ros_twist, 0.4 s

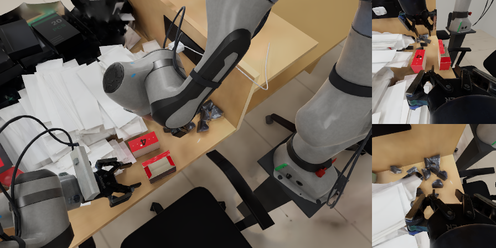R 315 -204 88, -11 -43 -90, -98 21 2, 66. L 262 12 68, -13 -85 -50, -99 15 0, 68. Camera -7 18 810, 38 -29 -88, -59 -80 1

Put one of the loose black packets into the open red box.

right_twist: {linear: {x: 0.006, y: -0.023, z: -0.053}, angular: {x: -0.01, y: 0.00, z: 0.01}}
right_gripper: {position: 0.065}
left_twist: {linear: {x: 0.000, y: 0.000, z: 0.000}, angular: {x: 0.00, y: 0.00, z: 0.00}}
left_gripper: {position: 0.068}
